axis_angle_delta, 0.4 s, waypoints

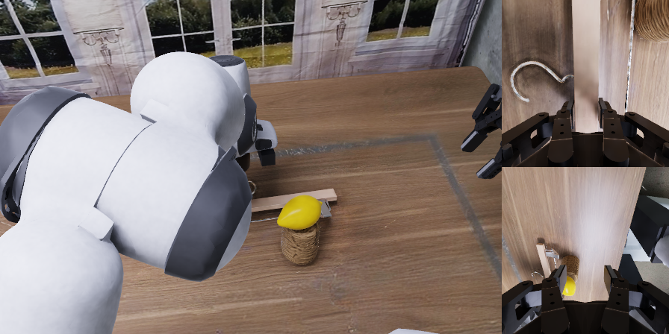R 339 -409 314, 0 37 -93, -100 1 0, 45. L 506 -54 35, -21 0 -98, -98 -1 21, 26. Camera -89 13 879, 63 -11 -77, -17 -99 0

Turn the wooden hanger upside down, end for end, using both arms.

right rotation: -0.29 0.52 0.80 0.6; gripper: 4.5
left position: 0.8 -0.5 -0.9; rotation: 0.55 -0.75 0.37 1.2; gripper: 0.0
